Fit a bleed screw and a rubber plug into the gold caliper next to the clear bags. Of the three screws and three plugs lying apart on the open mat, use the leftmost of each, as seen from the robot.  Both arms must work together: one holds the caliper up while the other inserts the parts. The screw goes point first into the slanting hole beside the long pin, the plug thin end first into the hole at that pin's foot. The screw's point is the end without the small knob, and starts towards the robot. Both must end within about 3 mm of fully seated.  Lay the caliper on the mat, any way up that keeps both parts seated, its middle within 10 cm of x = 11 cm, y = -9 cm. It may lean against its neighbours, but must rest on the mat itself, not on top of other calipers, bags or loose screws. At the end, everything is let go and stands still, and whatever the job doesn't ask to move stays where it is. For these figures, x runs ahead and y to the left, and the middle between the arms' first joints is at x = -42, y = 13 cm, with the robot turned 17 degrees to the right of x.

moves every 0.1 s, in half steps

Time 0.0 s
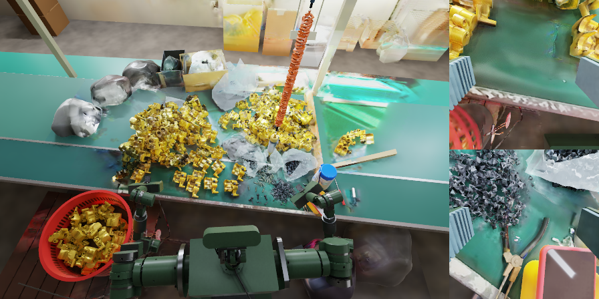C557 R593800381496583555577468555086e630812316 L394797389496582557600499507086e389813313

L546500505500504502500
R504496506 L590498508500508506500
R504496506 L608496509498510506493
R502498502 L608494511498510506493
R502498502 L608494511499510508494
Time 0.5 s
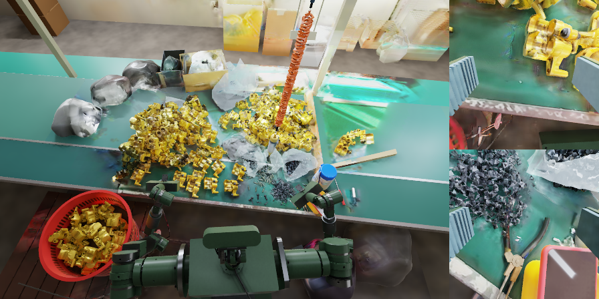C557 R593800381495583555577468555086e630812316 L418797391497582557600504500079e401811319

R504498504 L604496509499510508495
R502498502 L604498509500510506494
L606496511500510506495
L604496511498510506494
L606498511498510506495
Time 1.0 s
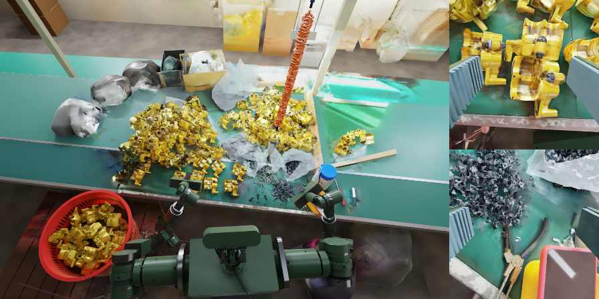C557 R593800381495583555577468555086e630812316 L447796394497583556599510490071e418807326

L606498511500510506495
L608498509500510506500
L604498509497510508494
L604496511498510506495
L604498511500510506494
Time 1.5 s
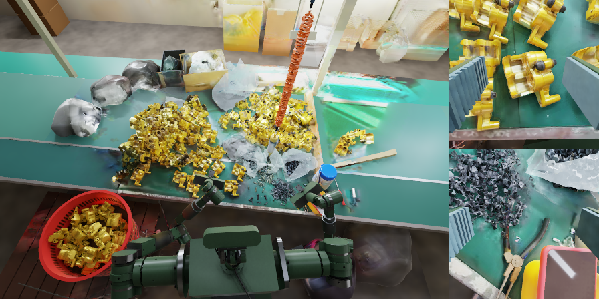C557 R593800381495583555577468555086e630812316 L477795396498584555597515481062e435800330

L606498511500510506495
L608498511500510506494
L608496511498510506495e551454523
L606498509498510506494e546450525
L606496511500510506495
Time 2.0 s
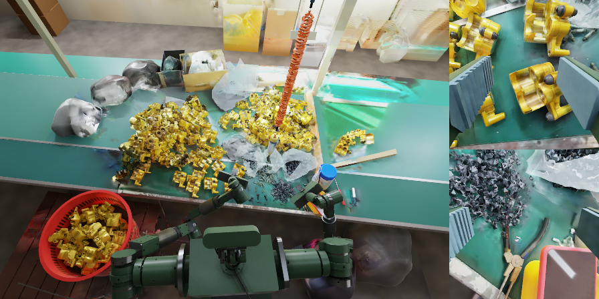C557 R593800381495583555577468555086e630812316 L506795399498584554594520472053e450789335

L593504514500508506494
L577512517500506506500
L546524527501502508500
L520534531503500508500
L504548534503498508500
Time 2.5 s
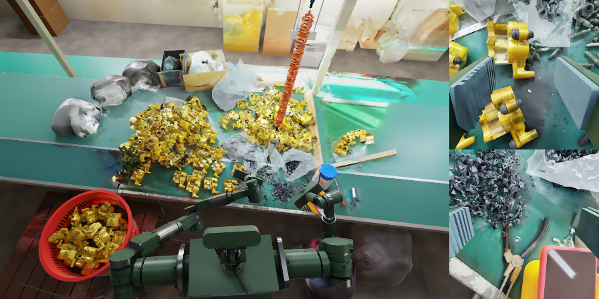C557 R593800381495583555577468555086e630812316 L522800404495583555592525469049e454778342

L494554538503496508500
L490532523
L494508506
L494504502
L494504502
L494504504
L496502502
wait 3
L495514510498498502500
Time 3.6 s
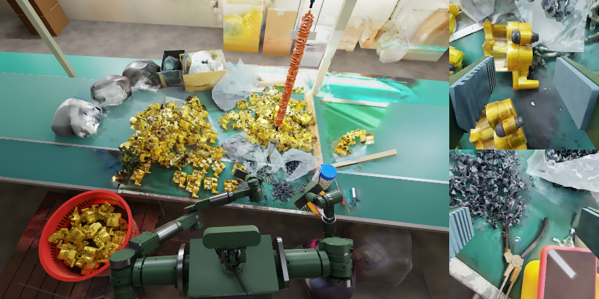C557 R593800381495583555577468555086e630812316 L521806408492582556591529471049e454778342

L493526520498496504500
L493528522498496504500
L493528522498496504500
L495524520
L495522516502500502500
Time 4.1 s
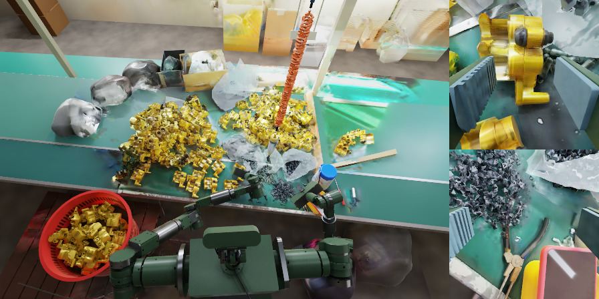C557 R593800381495583555577468555086e630812316 L519813414487583554591531474049e454776343

L495522514
L495522514
L497522516500498502500
L497522516
L497512508500500500460
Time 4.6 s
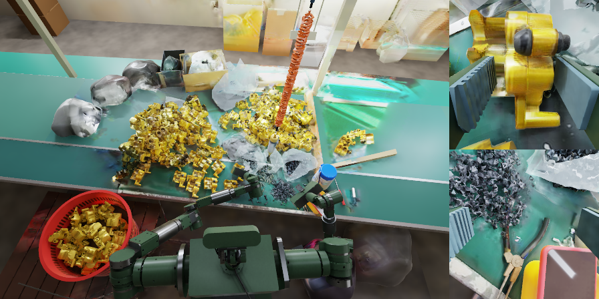C557 R593800381495583555577468555086e630812316 L518818418486582555591533474041e453776344

L500502502500500500460
L502500500500500500468
L500500500500500500468
L500500500500500500468
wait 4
R492470499498504502500 L500486500
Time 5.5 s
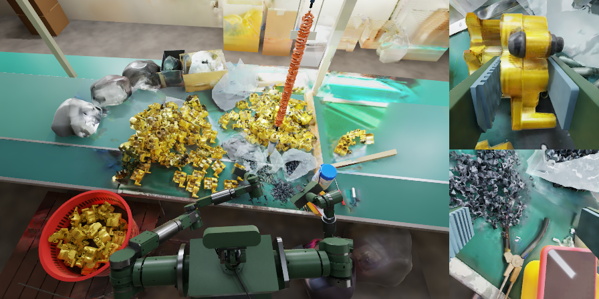C557 R593799381496584554577468555086e631809318 L518818417486582555591533474034e454776344

R484442499494508504500 L500472500
R478430501494508506500 L500446500
R484430503494508504500 L500424502
R482442505494508502500 L496422496500506496490
R474454506494508504500e529396576 L491428489499512492490
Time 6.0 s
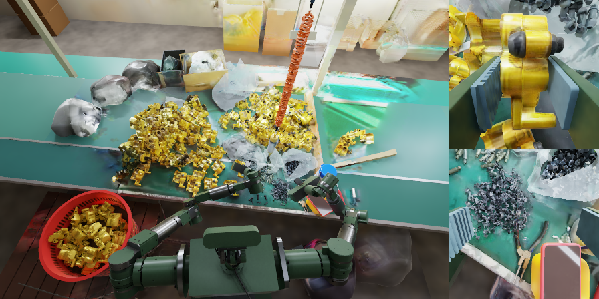C557 R586784381496587549584476550086e643785345 L518803416490583554591530471034e451771348

R463472510494508504494 L486442475497524484490e456534503
R457488511494510504494 L474454464495530480490e438554498
R447508513492510505490e465480540 L469462458494534476490
R443520516492510505492 L469466456494536474490
R439528516492512505490 L467466456496536474490
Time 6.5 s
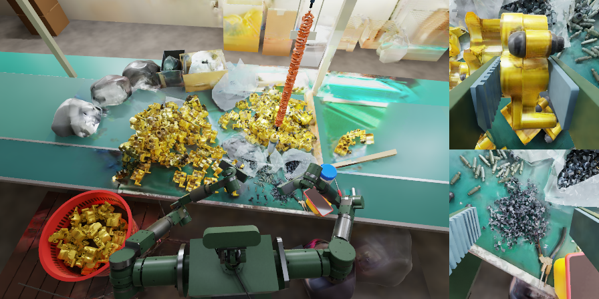C557 R574785384497590542589483542072e636777356 L511790406524584549582510443034e434782348

R437532516492512505491 L467462456498538472490
R437532516492512505489e453504521 L469460456500538472490
R437532516490512505492e457502519 L469462456500536472490
R437532516490512503490 L469460456502536470490
R437534516492512503491 L467460456504536470490
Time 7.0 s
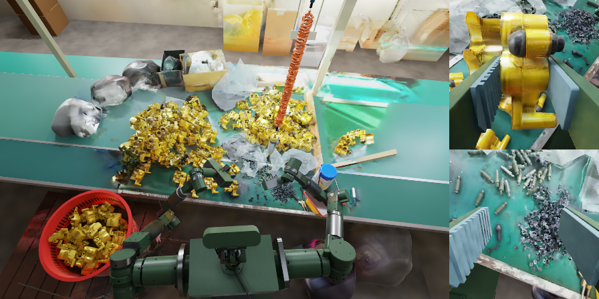C557 R557793389497594535594491532055e623779361 L504778393560572534556492418034e415792344

R435534516492512503489 L469460454504534470490
R437532514490512503492 L469462456504532470490
R437532514490512505490 L469458454506534466490
R437532516492512505491 L469458454506532466490
R437534516492512503489 L469458454506532466490
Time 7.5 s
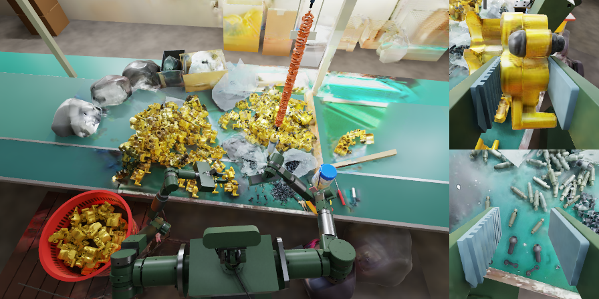C557 R541802394497596527598497521037e608782363 L495767380586549513524485404034e402800335

R437534516490512501492 L469458454508530464490
R439532514490512501490 L469458454508528464490
R439530514492512503491 L469458454508528464490
R457528509494508504494 L484478475505516480490
R474528504496506502500 L494494496500504494490
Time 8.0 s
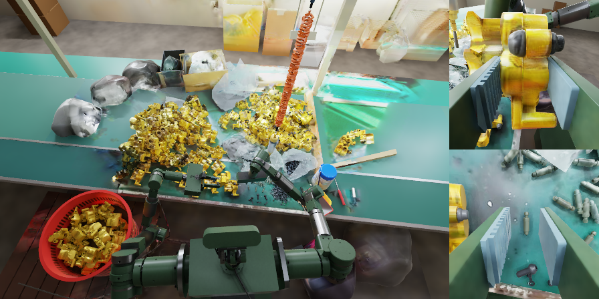C557 R527810397497598520599500511023e596784363 L489759371597525496499488401034e396806327

R488530501e483522485
R496528500e491526481
R498516498
R500504500
R500500500
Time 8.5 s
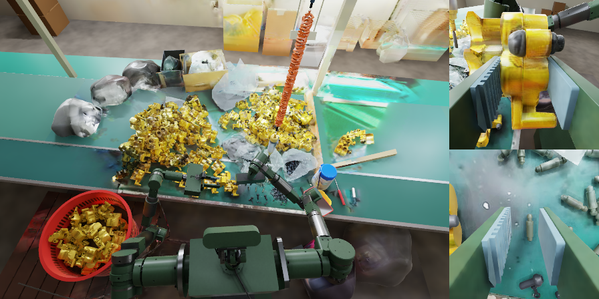C557 R526814397498598520600500509023e595788360 L488759371597525496499488401034e396806327

hold
R504516502500496500500
R510534507500494500500
R508532505
R504524500
R502520500
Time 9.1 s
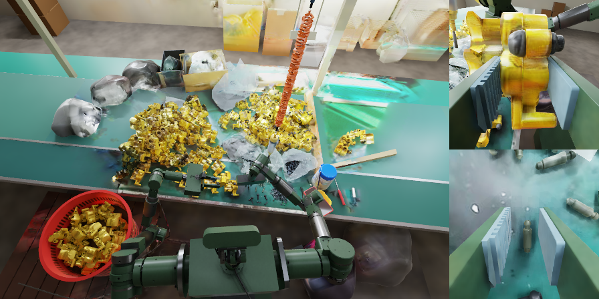C557 R527820398497598520599501512023e597790358 L488759371597525496499488401034e396806327

R502520500e495518486
R500512500500500500478e493514488
R500504498500500500478
R500500500500500500493
R500500500500500500494
R500500500500500500494
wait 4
R500474500
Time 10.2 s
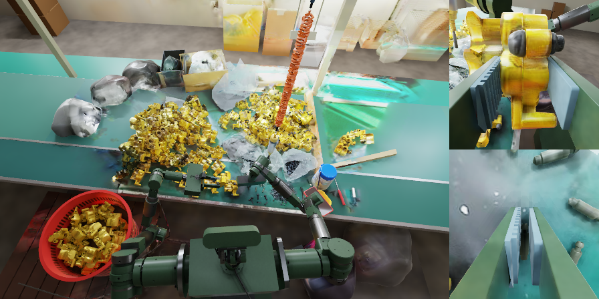C557 R528822398498598520599500512007e596792356 L488759371597525496499488401034e396806327

R500446500
R494440494498504504494
R489444487497508508494
R473458460488522523494
R458470437482534537494
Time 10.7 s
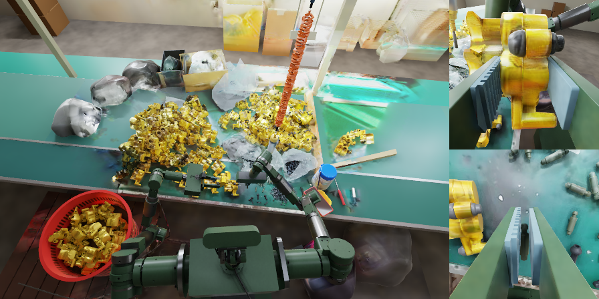C557 R524808393487598515599513499007e592791357 L488759371597525496499488401034e396806327

R451478425473538542494
R449478422469540542494
R451482425467540538494
R451478427465540540494
R452476435463538540494e484542445
